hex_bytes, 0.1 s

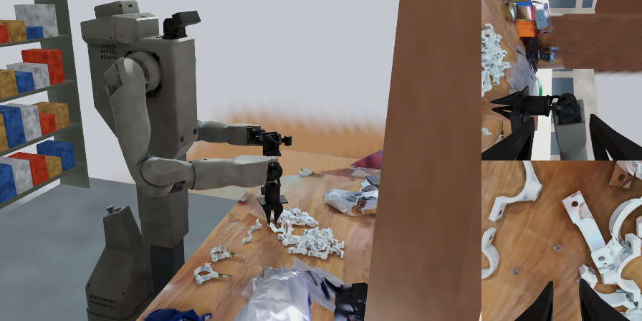R 118 818 1574, 1 100 1, 98 -1 18, 22. L 160 626 1849, 39 0 -92, -1 -100 0, 49. Camera 883, 0 34 94, 100 0 0

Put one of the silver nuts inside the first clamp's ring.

803800820800800800C07800800800800800800706
